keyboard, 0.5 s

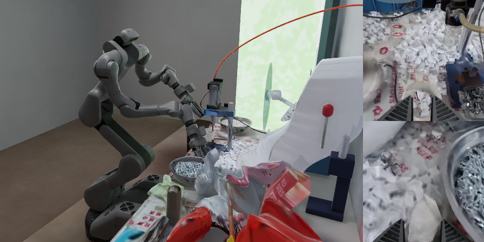R 148 858 1646, 39 75 -54, -83 2 -56, 46. L 128 696 2025, 64 69 -34, -45 -1 -89, 23. Camera 877, 0 34 94, 100 0 0

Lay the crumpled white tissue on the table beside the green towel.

R> d1 r1 x6
